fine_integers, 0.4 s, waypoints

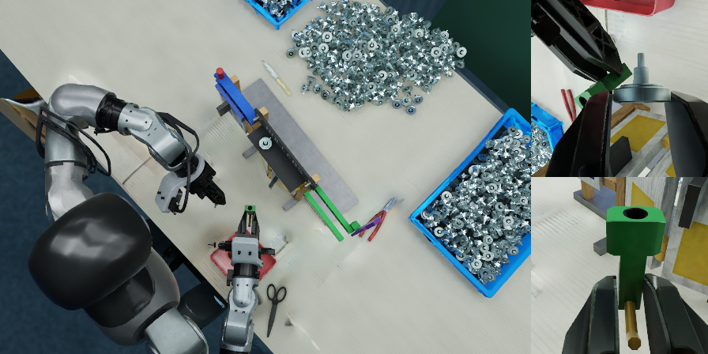R 223 -63 108, 71 66 -26, 68 -74 -1, 11. L 202 5 156, 3 -63 -78, 3 78 -63, 24. Camera 201 -133 1013, 11 12 -99, 72 -69 0
22299,-6266,10776,-20408,-7903,-15654,1063,20204,473,15625,273,29315,-10336,2396

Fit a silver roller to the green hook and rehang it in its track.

21978,-5934,10852,-20422,-7804,-15695,0,20342,618,15625,12286,23849,-8133,0
